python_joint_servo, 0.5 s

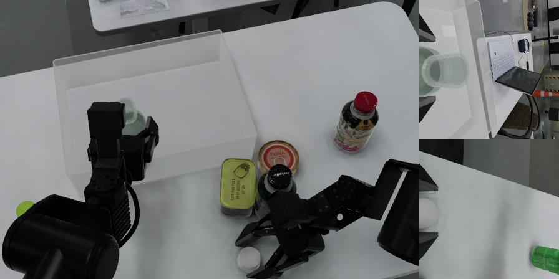R joints -34 -39 64 -72 -17 -4 54, 413 -97 26, -6 76 -65, 100 8 0, 51. L joints -32 15 -42 -73 39 23 22, 656 55 123, 87 -23 -43, -26 -97 0, 65. Camera 157 35 867, 50 -12 -85, -24 -97 0
right.servo_j([-0.591, -0.687, 1.125, -1.248, -0.304, -0.078, 0.949])
right.gripper.move(0.051)
left.servo_j([-0.555, 0.261, -0.739, -1.276, 0.686, 0.396, 0.377])
left.gripper.move(0.065)

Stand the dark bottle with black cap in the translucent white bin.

right.servo_j([-0.592, -0.693, 1.125, -1.263, -0.306, -0.072, 0.950])
right.gripper.move(0.052)
left.servo_j([-0.551, 0.270, -0.738, -1.299, 0.686, 0.411, 0.381])
left.gripper.move(0.066)
